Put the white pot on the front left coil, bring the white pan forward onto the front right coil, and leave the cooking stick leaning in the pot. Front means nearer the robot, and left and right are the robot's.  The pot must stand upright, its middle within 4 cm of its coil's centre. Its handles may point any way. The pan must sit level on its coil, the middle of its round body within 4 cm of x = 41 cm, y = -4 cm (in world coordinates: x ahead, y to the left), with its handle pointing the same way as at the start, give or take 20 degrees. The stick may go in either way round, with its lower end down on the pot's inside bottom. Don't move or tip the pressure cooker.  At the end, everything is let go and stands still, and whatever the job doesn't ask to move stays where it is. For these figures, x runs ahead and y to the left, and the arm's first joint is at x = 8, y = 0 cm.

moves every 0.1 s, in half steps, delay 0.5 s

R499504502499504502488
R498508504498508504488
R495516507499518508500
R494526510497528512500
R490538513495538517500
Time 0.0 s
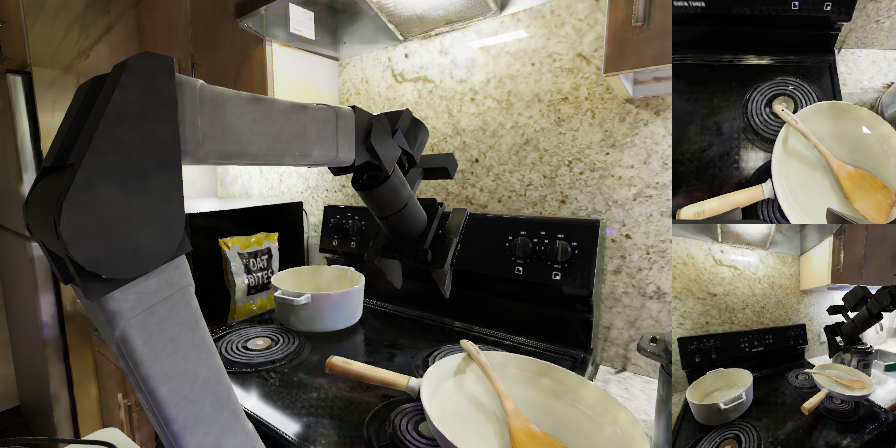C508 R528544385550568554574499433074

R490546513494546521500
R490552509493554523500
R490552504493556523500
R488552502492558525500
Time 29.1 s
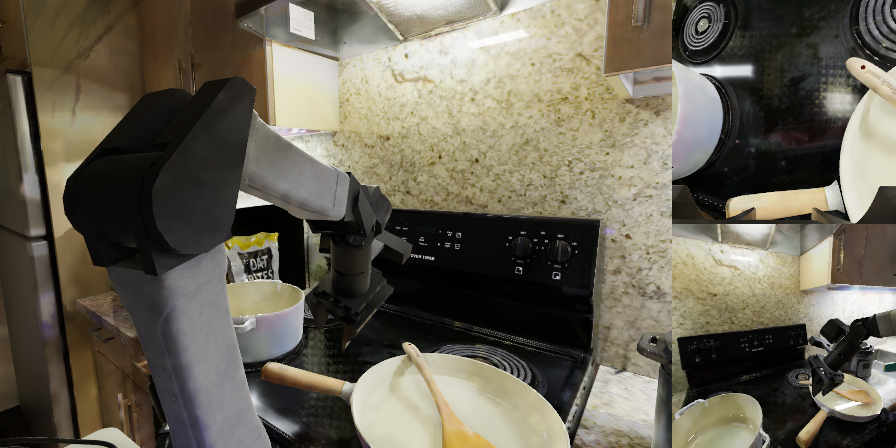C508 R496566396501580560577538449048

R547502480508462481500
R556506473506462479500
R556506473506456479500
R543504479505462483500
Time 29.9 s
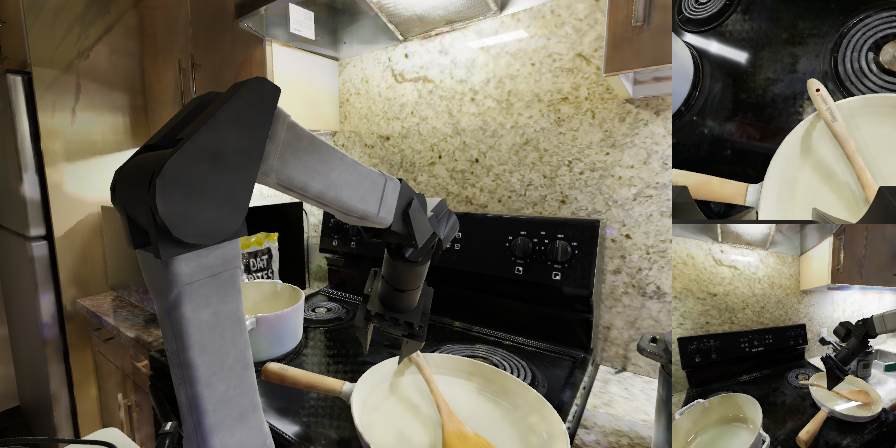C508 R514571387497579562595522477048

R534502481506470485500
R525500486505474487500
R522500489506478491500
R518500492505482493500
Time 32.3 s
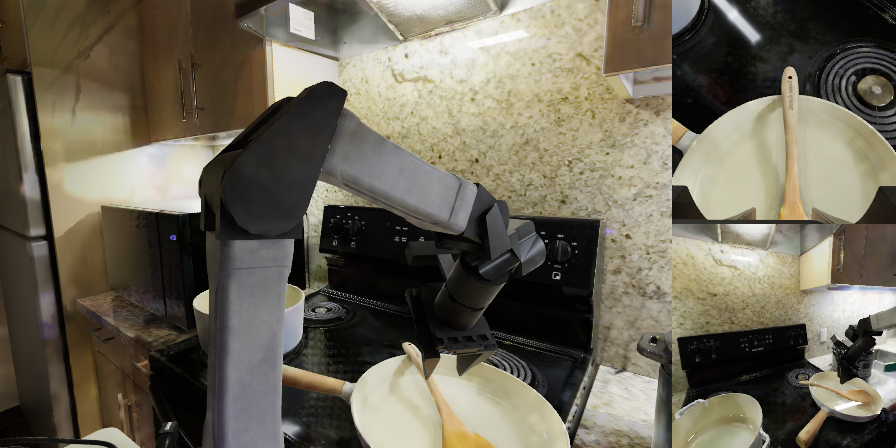C508 R534574378489576563599502515048

R501578535
R497580540
R498572542
R506550533502506496491
R510534523500508494491
R509530515500508494500
R504530510498506495500
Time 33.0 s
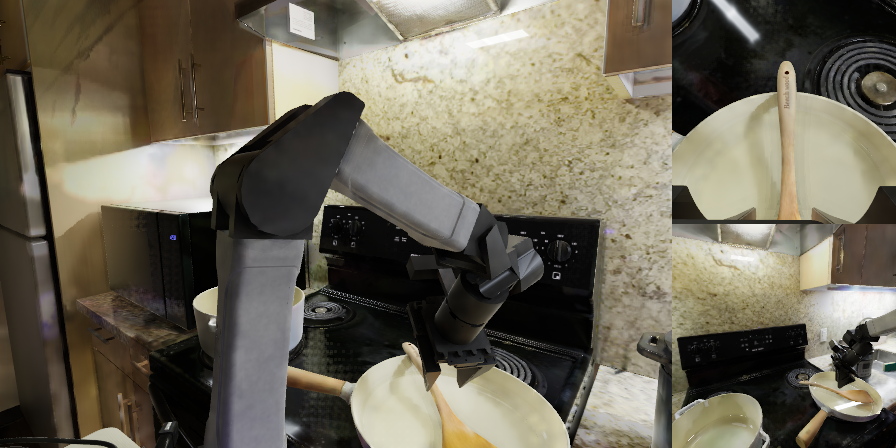C508 R534583381487576563599504516048

R500528506497504497460
R499522502496504498460
R499516497496504498474
R497516497496504498486
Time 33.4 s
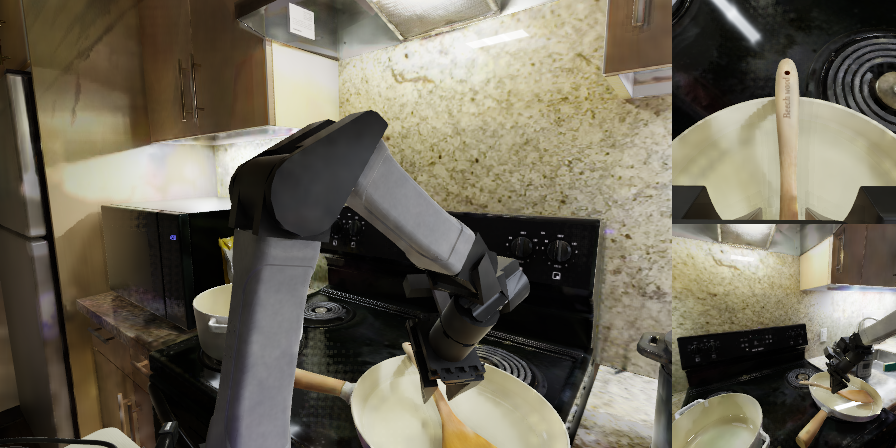C508 R534589386488575565599502515040

R497516497494504498486
R497516497494502498486
R496500494
R494486493
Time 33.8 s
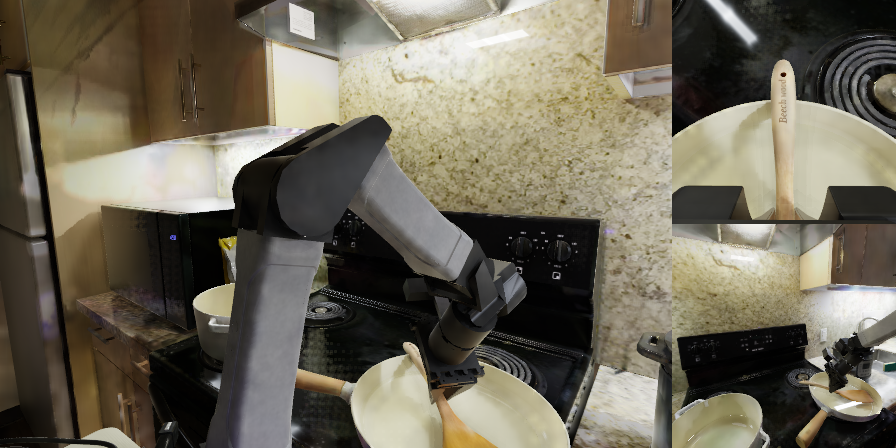C508 R535590387489575565599502514015

R491454494
R491424496
R487396499
R489374506
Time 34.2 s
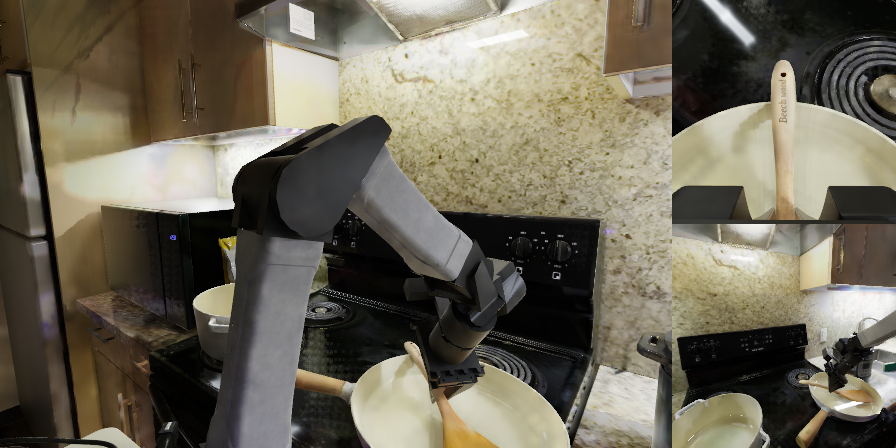C508 R535590388490575566599501513015

R486386507
R481408503
R482444497
R486464492
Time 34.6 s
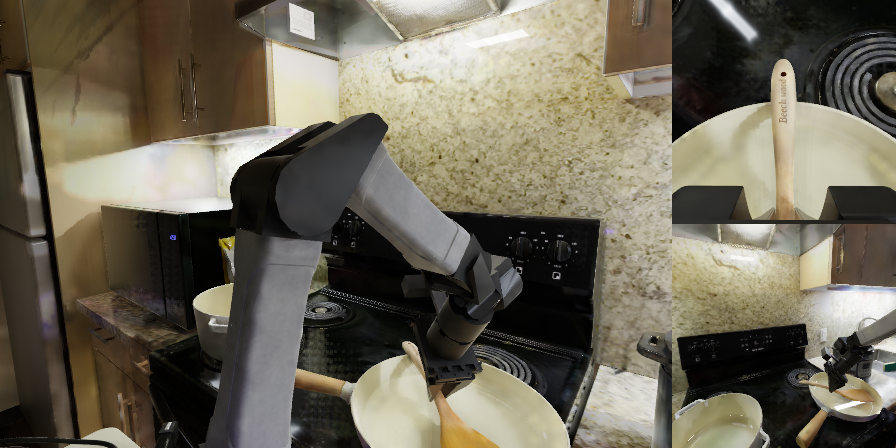C508 R534586387489577563599503514015

R490470494
R495468496
R498466499
R499466502
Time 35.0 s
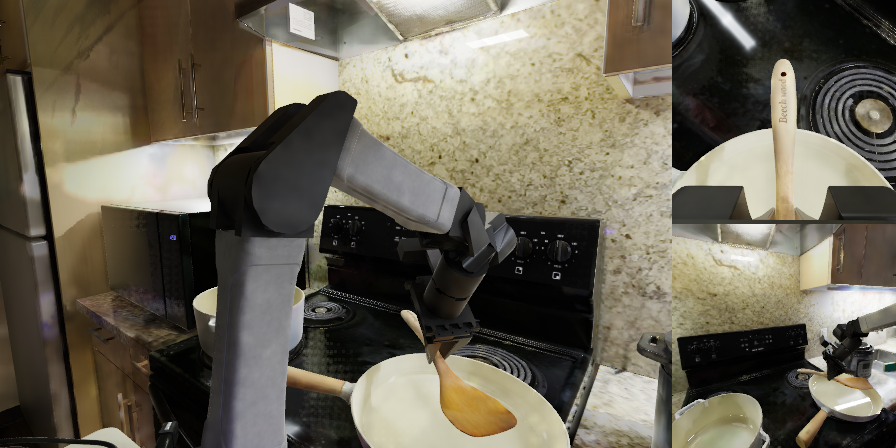C508 R534574390491576564599500514015

R501468503506502496490
R501474503
R499486502
hold
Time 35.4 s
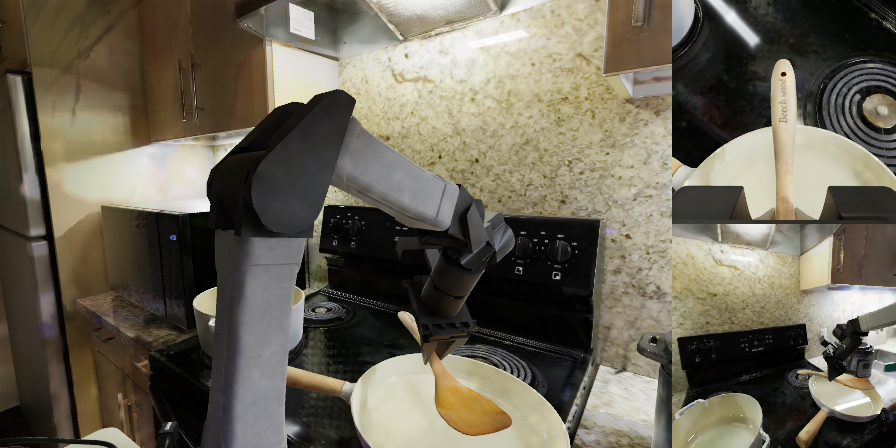C508 R532574388489578562599503514015

R500504500
R500504500
R500504500
R499504502
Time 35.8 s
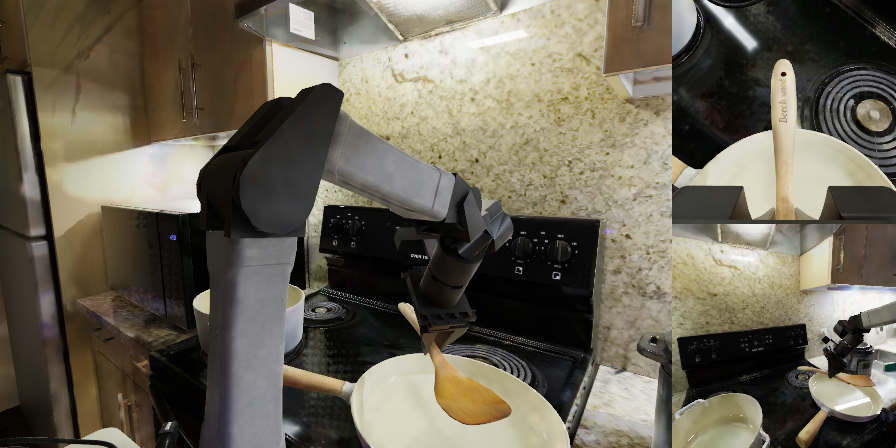C508 R532570389491576564599500513015

R499504502
R499504502
R499504502
R499504502
R499504502
R488498514
R475490524502502501490
R458480544504504502490
R449470555507506499490
R455462553509510495490
R457458552509514493490
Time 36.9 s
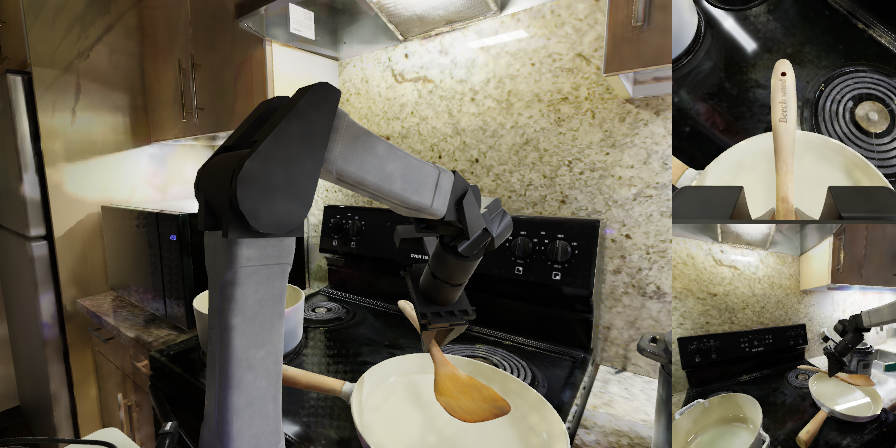C508 R532570389491576564599501513015

R460460551509516495490
R457466554508518497490
R472476538506516496490
R473472539507516494490
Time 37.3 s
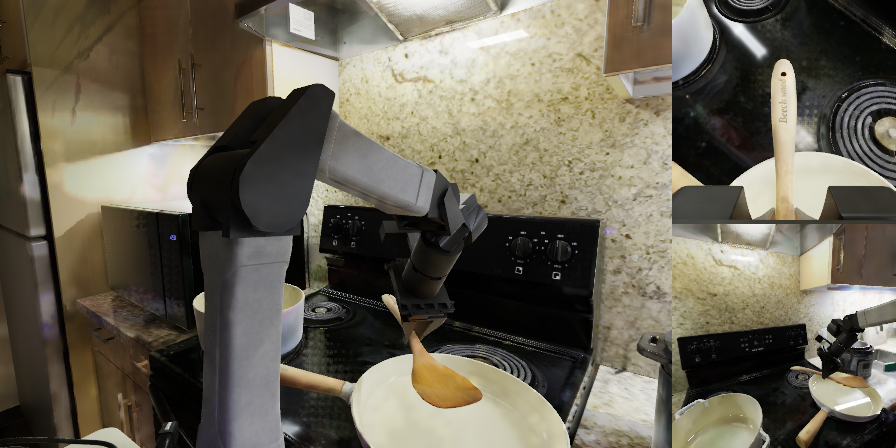C508 R523567397487575565599504515015

R471464544509518493490
R464458552509518493490
R473460545509514493490
R476454548512516492490
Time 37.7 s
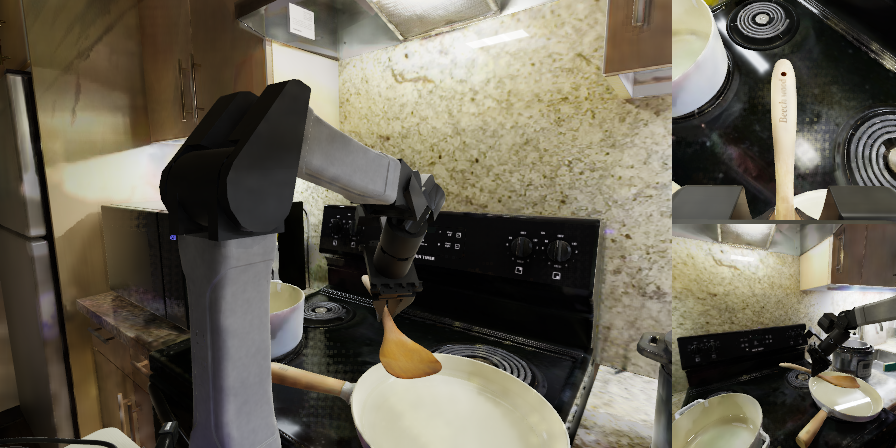C508 R514562406489572568599504513015

R478450554514518493490
R470448563515518491490
R476456553514514493490
R475462555513516495490
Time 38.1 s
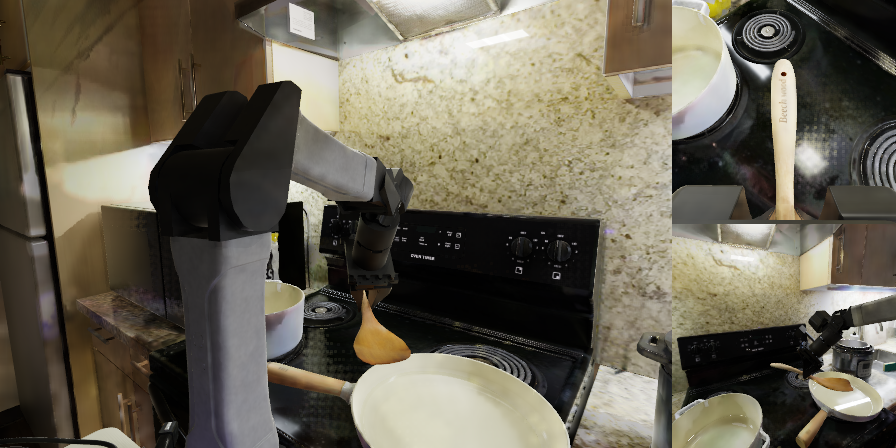C508 R505560413490572569599504510015

R475470557510516496490
R466470566510518496490
R475476557510514496490
R475480557510514496490
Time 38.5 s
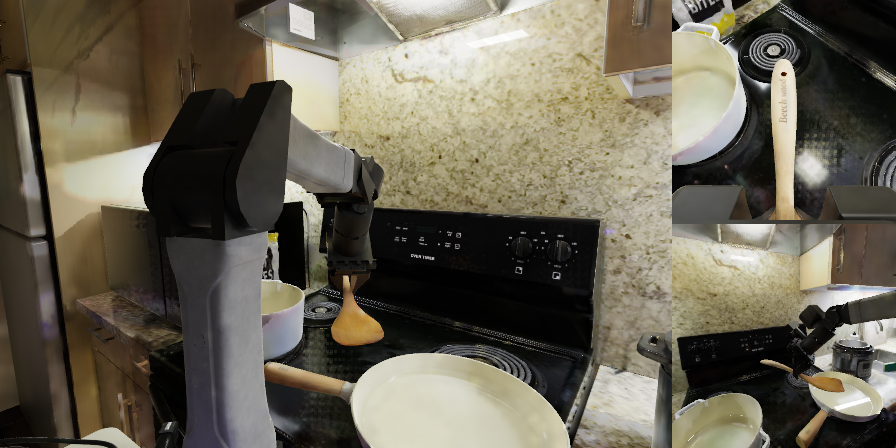C508 R498554420493569572600502507015

R474480559508516497490
R467478571510518496490
R472480558510514496490
R468484556510514497490
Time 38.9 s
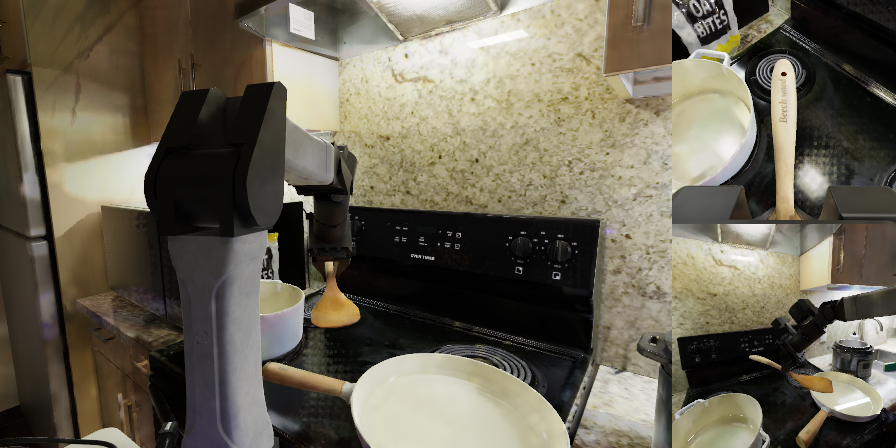C508 R490550428495566575600501505015

R470484559510516497490
R464484572510518496490
R472488558510514497490
R466492557510512497490
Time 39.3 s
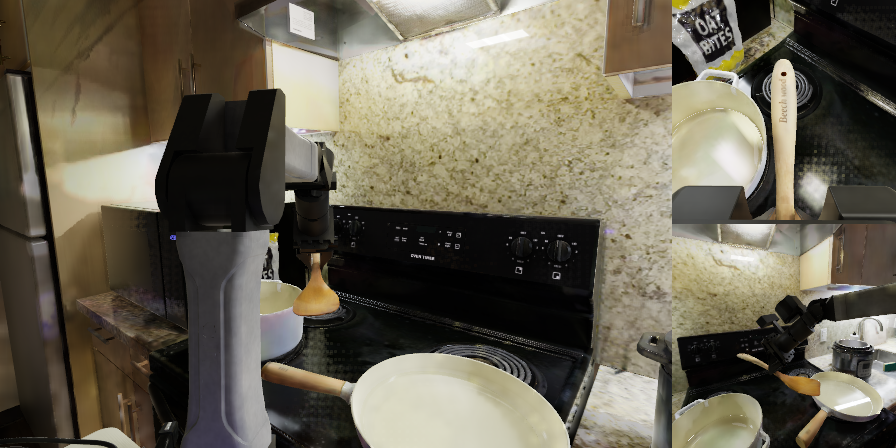C508 R485549435498565576600501502015

R467492560510514497490
R462490573510516496490
R470492557510514497490
R465496555510512497490
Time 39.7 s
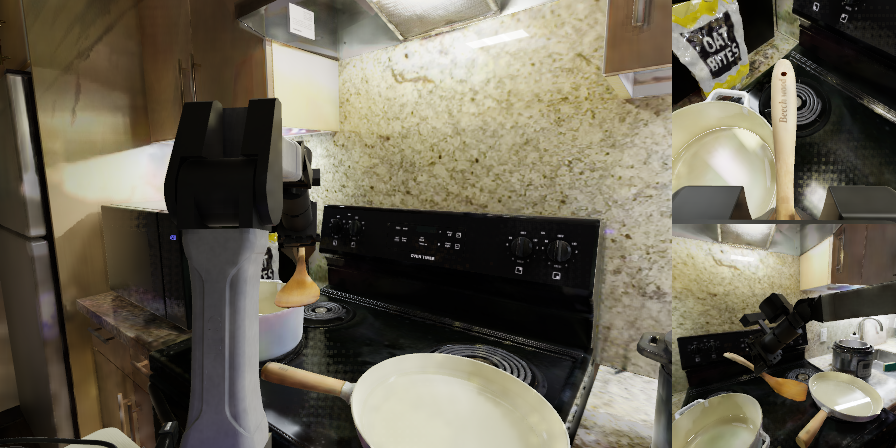C508 R475547445500563578600501499015

R467498555508514497490
R461498570510516497490
R474502554508514497490
R466512547503512497490
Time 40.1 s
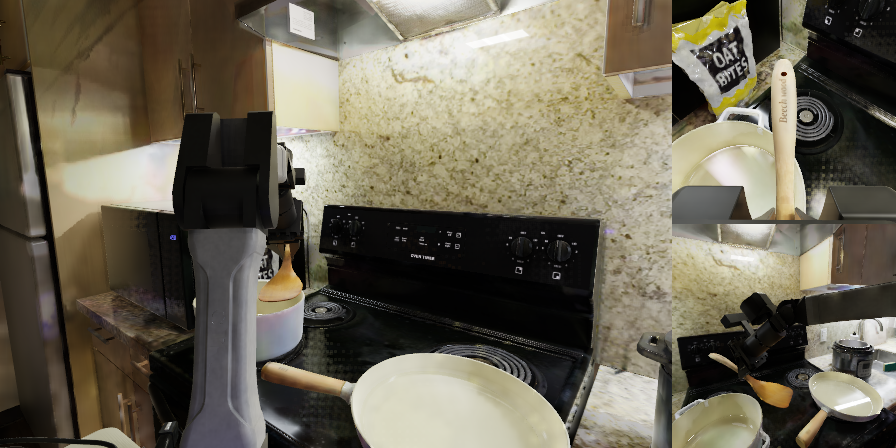C508 R467546454502560580600501497015

R464516550503512497490
R456514564505514498490
R458540554503514497490
R463568539502512496490
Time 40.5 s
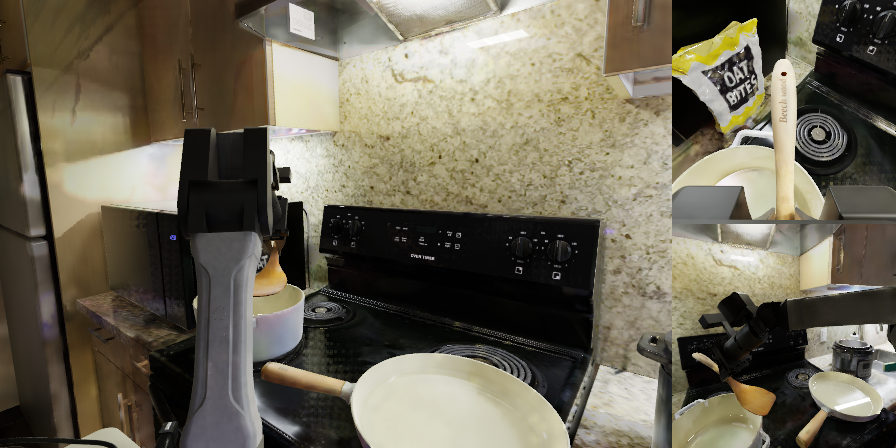C508 R460546463504557582600501495015

R483564521499512497490
R500572515502512496490
R508580512503510497490
R513564510505510498490
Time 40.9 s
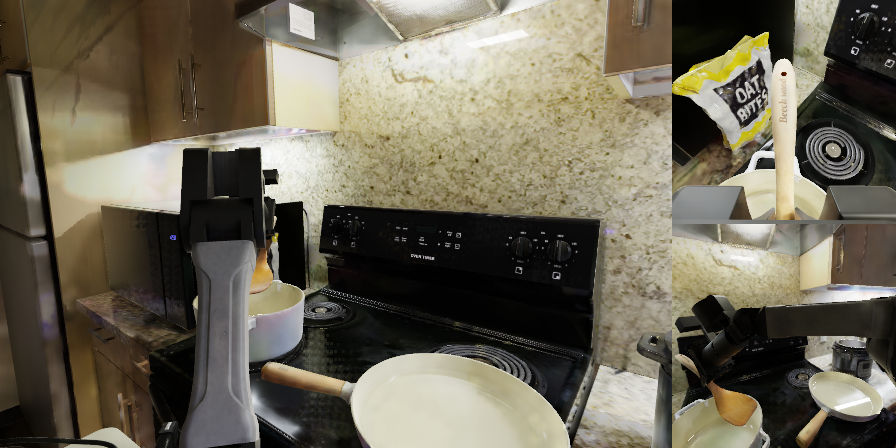C508 R451547472506553584600502492015

R512560507507508499490
R509546515513506499490
R508530516515506500490
R508526512512506498490
